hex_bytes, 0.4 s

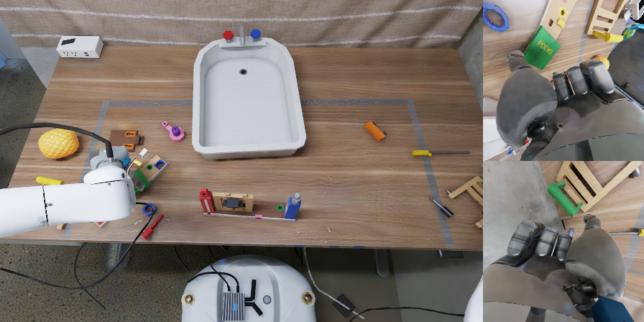R 667 758 372, 12 97 -22, -87 -1 -50, 34, tips -50 -140 234, -48 -184 234, -20 -142 134, 1 -143 131, 21 -149 123. L -314 772 344, -19 97 -16, -63 1 78, 79, tips -76 122 220, -77 216 219, -32 149 122, -11 150 120, 9 156 112. Camera 845, -1 89 46, 100 1 0

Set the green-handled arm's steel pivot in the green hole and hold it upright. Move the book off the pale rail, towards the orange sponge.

81780093A8087FF7FDA4E8008008008008008008008008008008008008008008007F183295A800800800238800800800800800800800800800800800800800800800
